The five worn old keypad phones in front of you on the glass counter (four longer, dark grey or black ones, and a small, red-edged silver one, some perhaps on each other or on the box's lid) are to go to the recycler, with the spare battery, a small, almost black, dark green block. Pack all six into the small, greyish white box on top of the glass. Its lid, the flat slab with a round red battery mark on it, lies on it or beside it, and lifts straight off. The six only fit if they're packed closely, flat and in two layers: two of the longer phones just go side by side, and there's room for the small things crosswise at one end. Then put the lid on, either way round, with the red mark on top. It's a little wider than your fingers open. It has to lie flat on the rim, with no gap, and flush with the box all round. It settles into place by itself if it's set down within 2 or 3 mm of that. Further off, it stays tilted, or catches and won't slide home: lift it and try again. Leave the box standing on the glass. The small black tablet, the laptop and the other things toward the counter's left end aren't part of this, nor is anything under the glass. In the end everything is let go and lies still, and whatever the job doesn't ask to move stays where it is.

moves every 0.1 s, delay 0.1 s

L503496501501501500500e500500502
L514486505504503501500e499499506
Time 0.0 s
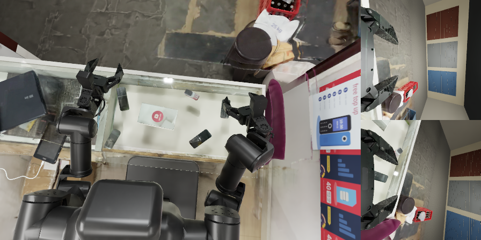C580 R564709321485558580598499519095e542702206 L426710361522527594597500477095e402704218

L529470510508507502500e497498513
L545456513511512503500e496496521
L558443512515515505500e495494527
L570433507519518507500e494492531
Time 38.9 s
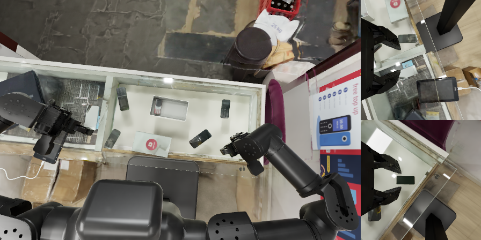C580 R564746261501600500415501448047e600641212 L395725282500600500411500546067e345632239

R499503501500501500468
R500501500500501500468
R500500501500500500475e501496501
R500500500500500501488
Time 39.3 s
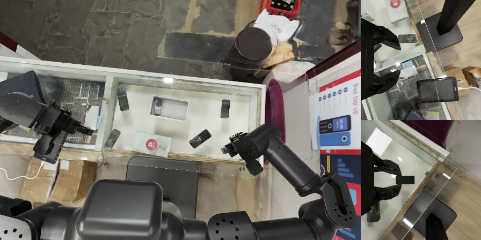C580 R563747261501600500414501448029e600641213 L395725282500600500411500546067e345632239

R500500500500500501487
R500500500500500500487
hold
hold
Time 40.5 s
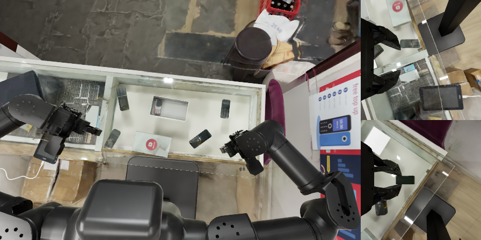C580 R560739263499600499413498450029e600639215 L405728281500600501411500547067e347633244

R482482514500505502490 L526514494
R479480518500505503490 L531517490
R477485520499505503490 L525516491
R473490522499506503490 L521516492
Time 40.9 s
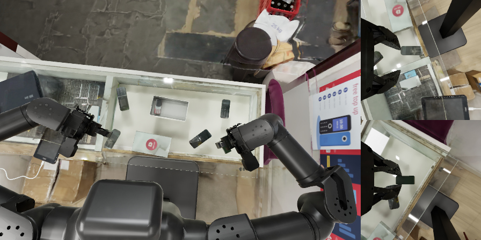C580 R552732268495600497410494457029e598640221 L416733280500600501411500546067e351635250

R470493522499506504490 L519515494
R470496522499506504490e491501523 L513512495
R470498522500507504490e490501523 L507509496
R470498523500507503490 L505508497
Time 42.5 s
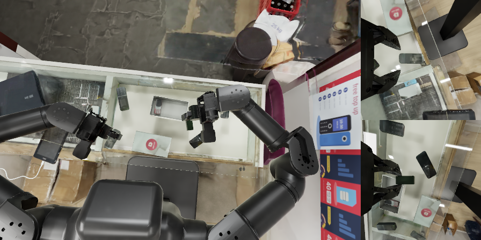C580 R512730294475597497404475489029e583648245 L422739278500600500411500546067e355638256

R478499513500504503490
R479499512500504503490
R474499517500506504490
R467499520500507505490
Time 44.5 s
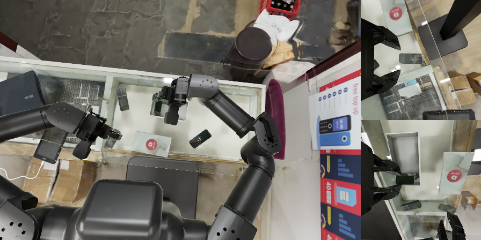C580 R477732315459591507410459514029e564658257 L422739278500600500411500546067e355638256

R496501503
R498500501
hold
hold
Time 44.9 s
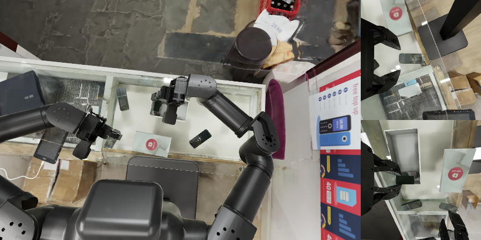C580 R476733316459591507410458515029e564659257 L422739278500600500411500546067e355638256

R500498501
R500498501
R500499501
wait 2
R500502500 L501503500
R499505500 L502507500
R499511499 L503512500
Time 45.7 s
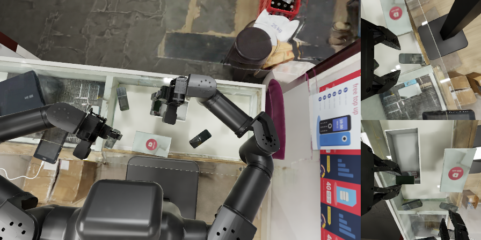C580 R476733316459591508411458515029e563659258 L423740278500600501411500546067e355638256

R498514498499499500490 L504513499
R499514497 L503512499
R499507498 L502507499
R499506498 L501506500
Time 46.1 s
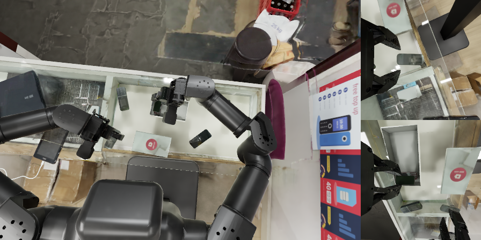C580 R476737316459591507410458515029e562660258 L424744278500600500411500546067e356640257

R499507499 L501506500
R499508498 L501507500
R499508498 L502507500
R499507498 L502507500
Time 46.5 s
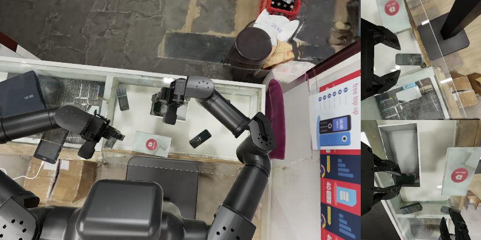C580 R476739316459591507411458515029e562661258 L424746278500600501411500546067e357641258

R499506498 L501505500
R499505498 L500504500
R499504498500499500514 L501503500500501500462
R499503498500499500511 L501502500500501500462
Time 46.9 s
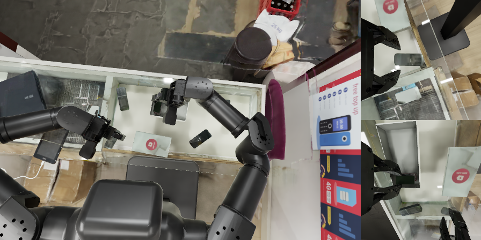C580 R476741316459591507410458515029e561661258 L424748278500600500411500546064e357641258

R499501498500499500509 L501500500500500500469
R499501498 L501500500500500500487
R499501498 L500500500500500500488
L500500501500500500488
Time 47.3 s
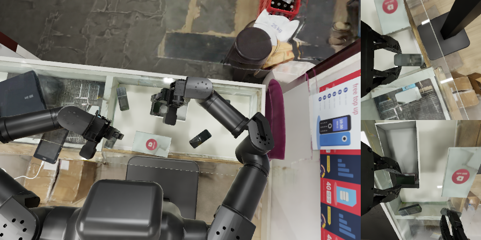C580 R476741316459591507410458514039e561661258 L424748278500600500411500546043e358641258

L500500501500500500488
L501500500
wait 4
R500496500 L501495501
R500492500 L501491501500501499490
R503482500500501500500 L508479504502504499490
R506475501500502499500 L514468506503507499490
R512476499499505498500 L521465509504510498490
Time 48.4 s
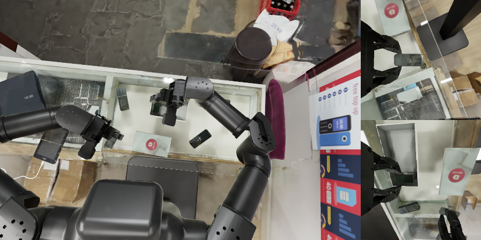C580 R476736314459591506410459515039e563660257 L427741277500600501414500551043e358639259

R517481495499506498500 L524468511504511497490
R519486492498506497500 L524471510504510497490
R525492487497509496509 L526478510504511497490
R530495483496511495509 L528483510504513497490
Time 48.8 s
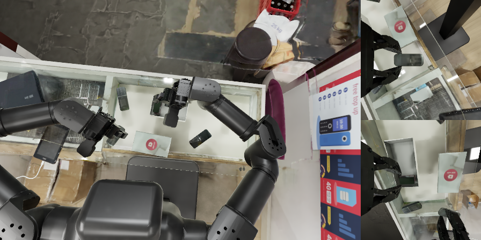C580 R482730311463593507411463525040e570658253 L436731281505600505422501563043e362635264

R533499480495511495507 L527486510504513497490
R532499481495510496508 L527490511504512497490
R533500480495511496506 L528495510504512497490
R535500480495512495505 L529497509504513496490
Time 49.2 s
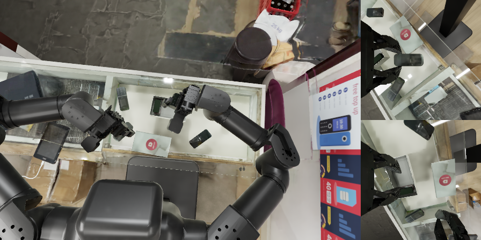C580 R495729303470595506413471540051e578657246 L447728284510599509435500576043e369634270

R522500487497507497500 L518498505502508498490
R521500487496507497506 L517498505502507498490
R527500483495510497506 L523499507502511497490
R534500480494511496505 L529498508502513496490
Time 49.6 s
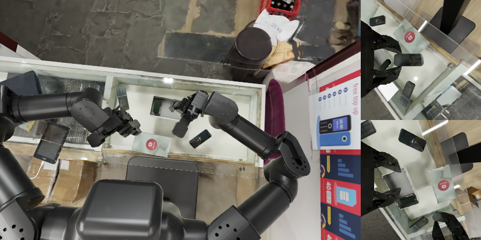C580 R503729298475597503417476550055e584656240 L454727286514598510444500583043e374634273

R524500487496507497500 L518498505502507497490
R522500488496507497506 L517499505502507497490
R527500483495509497506 L523499506502511497490
R534500480494511497500 L529498507502513496490
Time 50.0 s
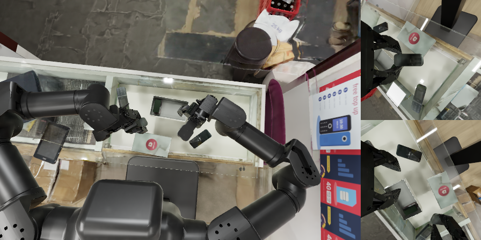C580 R514730290479598499423484562062e589653233 L464728289521597510458500591043e380635277

R523500488496507498500 L518498505501507497490
R523503488496507498500 L518499505501507497490
R527506483494509498500 L524499507501511496490
R533508481494511497500 L529498507501513496490
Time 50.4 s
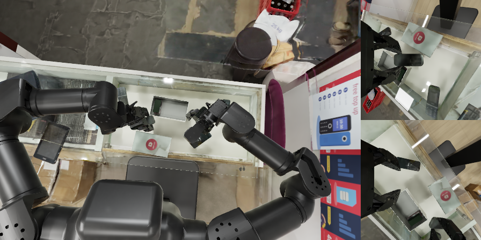C580 R524731284481598494431491571064e593650227 L473727292527596508471500596043e386636280

R530512483494510498505 L531498508502514496490
R527515483494509498505 L535498509502515495490
R522513487496507498500 L527498506501511496490
R514510491497504499500 L526498507500511495490
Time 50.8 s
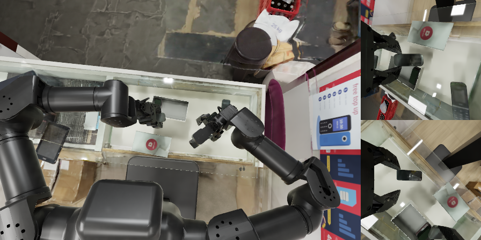C580 R533736278483598489439498579068e596648221 L485727294534594504490499599043e393636282

R510508494498503500500 L527499508500512495490
R508507496 L525499508501511496490
R506504497 L514499505500506498490
R503502499 L511499505500505499490
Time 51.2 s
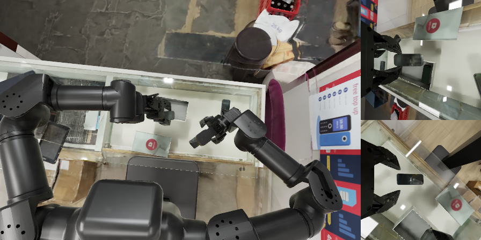C580 R536738277482598488441499581068e597648219 L494727297540592499504500600043e398635284

R502500500 L513499505500506498490
L513499504501506498490
L509499505501504498490
L508499504500503498490
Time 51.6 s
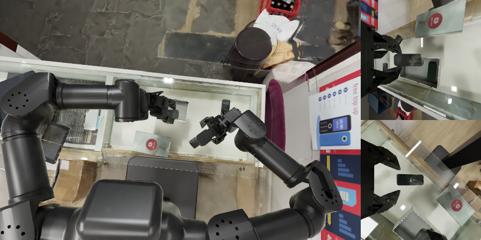C580 R536738276482598488441499581068e597647219 L499727298542591495512499599043e401635284

L507499504500503499490
L506499503500503499490
L507498503500503499490
L506499503500503499490
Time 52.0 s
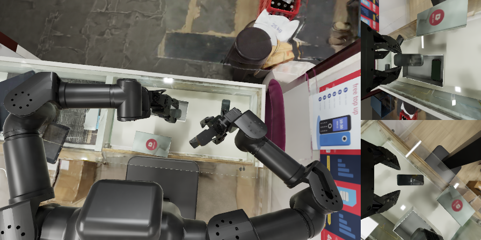C580 R536738276483598488441499581068e597647219 L502727299543590493516500599043e402634285

L506499503
L502499502
L501499501
hold
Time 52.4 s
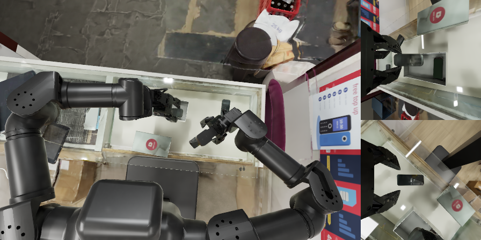C580 R536738276483598488441499581068e597647219 L503727299544590492518500598043e404634285

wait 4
R500503500500501499500 L501501501
R500506500 L502503501
R499510499 L502509501
R499513499 L501515499501500501490
R498513499 L500518499
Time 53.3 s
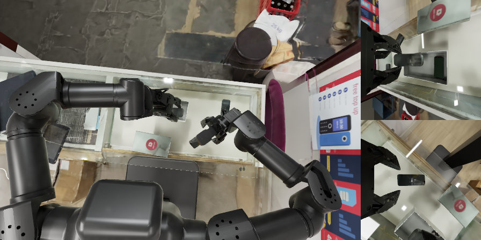C580 R537741277484598489442500582068e597648219 L504730300544590493518498598043e405635285

R498511498 L500516498
R498509499 L499514500
R498507499 L499511499
R498507499 L500509499
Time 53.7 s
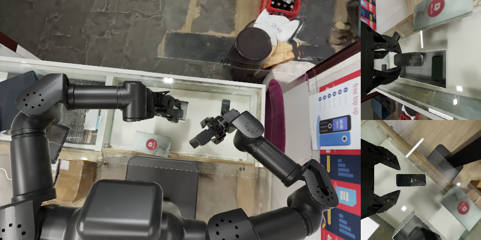C580 R537745277484598488442500582068e596650220 L504735300543590493518498598043e406638285

R498507499 L500508499
R498507499 L500508500
R498506499 L499508500
R498505499 L499506500
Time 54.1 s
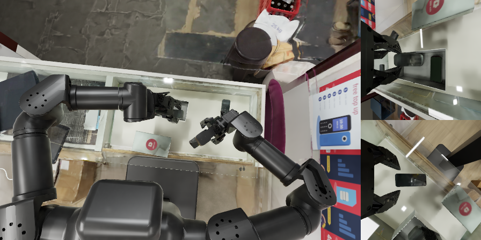C580 R537747277484598488442500582068e596651220 L504737300543590493518498598043e406639285

R498504499 L499505500
R498503499499500500465 L500503500500500500514
R498502499499500500465 L500502499500500500512
R498501499500499500472 L500501499500500500509
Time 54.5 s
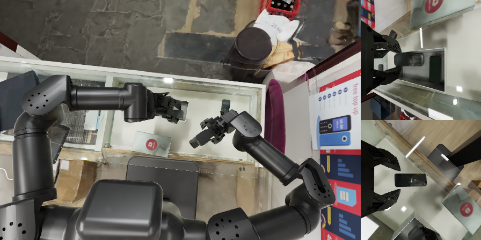C580 R537748277484598488442501582047e596651220 L504738300543590493518498598050e406640285

R498501500500499500487
R498501499500500500487
R499500499500500500487
R499500499
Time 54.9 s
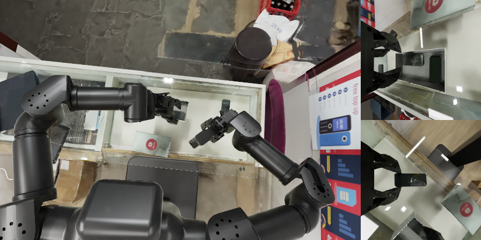C580 R536748277484598488442501582047e595651221 L504738300543590493518498598053e406640285

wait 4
R500498501 L498496501
R500495501 L496491502500498500500
R499490502500501500490 L490484506500492501510
R498486505501503499490 L486479510500489501510
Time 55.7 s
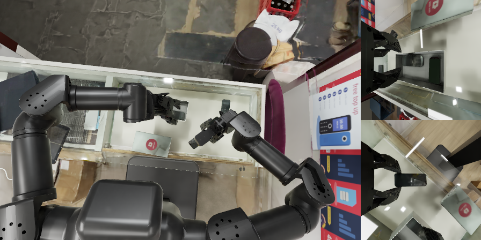C580 R536747276484598487442501581047e596651221 L503737299543590494516499599054e405639284

R497481509502504499490 L481481513500485501512
R494478509502504499490 L476486515501482502507
R492475513502506497490 L474492514500481502500
R489474516502508497490 L474496512499481502500
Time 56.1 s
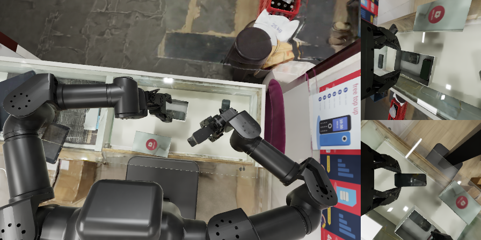C580 R535740278485598489447501585047e596650221 L494731304540591504493499600066e399638284

R485474519503508497490 L473499513499480502500
R485475519503509497490 L473499513499480502500
R482480519503509497490 L472500513499480502500
R482483520503510496490 L472500514499480502500
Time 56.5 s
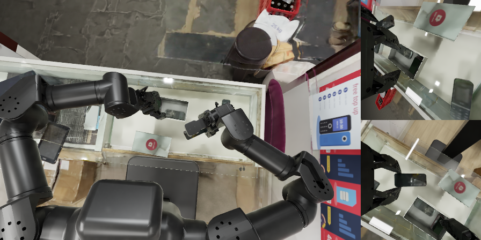C580 R530732284490599494460502592047e593651227 L483731309534593514465499594066e392640281

R481489520503510496490 L473500513498480501500
R480493519502510496490 L473499514499480501500
R481496518501510496490 L472499514499479501500
R481496520502510496490 L473500513498479501500
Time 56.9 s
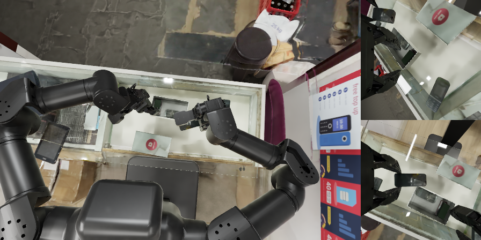C580 R525728292496600498475501597047e586655237 L472731314527594521440499580066e385642279

R481497520502510496490 L472500514498480501500
R481498519501510496490 L472500514498480501500
R481498519501511495490e470490536 L472500514498480501500
R482498520501511495490e469486536 L472500513498480501500
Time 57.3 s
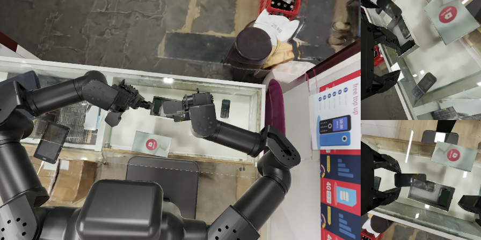C580 R517729299502600498494502600047e574656250 L460731319517595525418500557066e379643275

R483495523501510494490 L472500513498479501500
R483495522501510495490 L472500513498479501500
R483497518501508496490 L472500513498480500500
R486497516500508496490 L471500514497480500500
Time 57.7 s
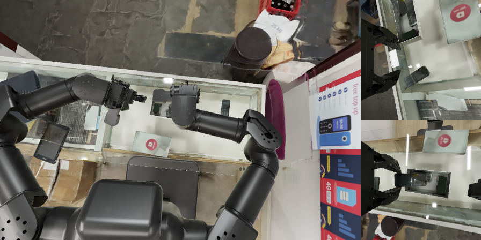C580 R512728306509600498507501600047e564653260 L450731323509596526406499535066e375643273

R489498513500507497490e476489517 L471500514497479500500
R490497512500505498490e480488514 L472499514498479500500
R493495510501504498490 L472502512498480500500
R495497508501503498490 L475504512498482500500
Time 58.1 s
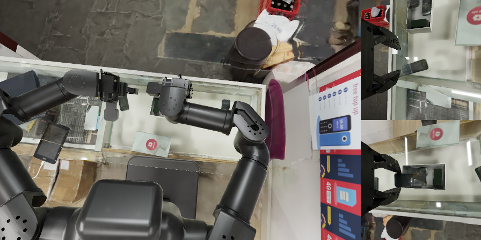C580 R508728310513599497516501599047e555650266 L439731328501597524400500506066e371644270

R496498504 L482503508499488500500
R498498502 L487504506499491500500
R499498501 L489506506499492500500
L490507506499492500500
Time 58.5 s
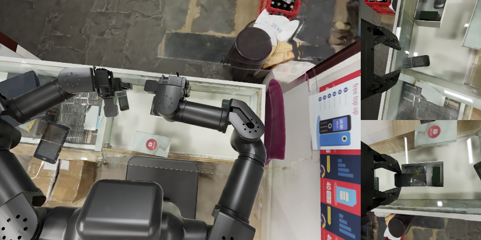C580 R507728311514599497517500599047e552649267 L431733331497598522401499488066e369645269

L492506504499494499500
Re500493502 L494504503500495499500
Re500493502 L495504503500496499500
R500497503 L495504502500497500500
